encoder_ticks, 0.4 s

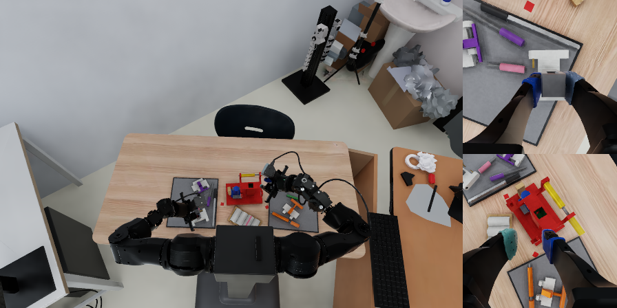R joints 52 62 -60 108 67 19 -45, 299 -88 243, 33 58 -75, 86 -51 -1, 23. L joints -26 -73 62 98 -39 -31 15, 214 189 112, 17 -46 -87, -93 -37 2, 20. Camera -111 17 1246, 47 2 -88, 2 -100 -2
2635,2748,1367,3271,2806,2263,1540,23,1757,1220,2757,3157,1607,1698,2218,20

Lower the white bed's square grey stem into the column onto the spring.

2635,2748,1367,3271,2806,2263,1540,24,1747,1207,2749,3180,1595,1696,2230,0
